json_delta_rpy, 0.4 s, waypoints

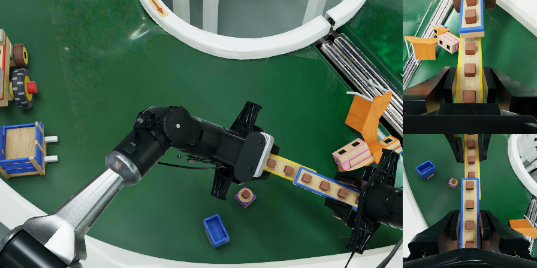R 346 -136 181, 37 57 -73, 93 -21 30, 31. L 379 -22 170, 18 -71 -68, -88 20 -44, 31. Camera 10 22 1019, 42 9 -90, 20 -98 0

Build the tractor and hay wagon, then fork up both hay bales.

{"right": {"position": {"x": 0.1, "y": -2.8, "z": 1.8}, "rotation": {"roll": -0.8, "pitch": -0.9, "yaw": -0.3}, "grip": 0.00}, "left": {"position": {"x": 1.3, "y": -1.0, "z": -16.0}, "rotation": {"roll": 0.6, "pitch": 1.9, "yaw": -0.1}, "grip": 0.00}}
